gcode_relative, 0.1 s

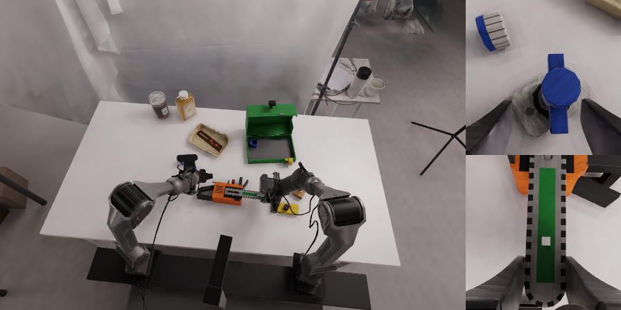R 258 -140 55, 5 49 -87, 100 -8 1, 32. L 345 159 45, 56 8 -82, 13 -99 -1, 55. Camera -150 -30 1059, 51 2 -86, 6 -100 1

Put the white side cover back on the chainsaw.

T1 G91 G1 X0.0 Y0.0 Z0.0 A0.0 B0.0 C0.0 S0.0
T2 G91 G1 X4.0 Y0.8 Z-4.9 A-0.1 B0.0 C-0.1 S54.9
